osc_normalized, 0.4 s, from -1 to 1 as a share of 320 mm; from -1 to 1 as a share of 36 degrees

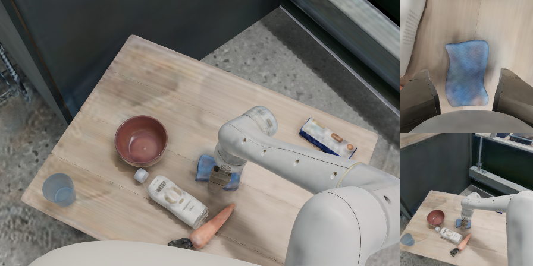R 583 3 34, 4 21 -98, 99 -16 1, 87. Camera 105 -13 1272, 42 6 -90, 13 -99 0

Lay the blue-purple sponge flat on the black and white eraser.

[0.000, -0.002, -0.021, 0.000, 0.000, 0.000, -0.37]
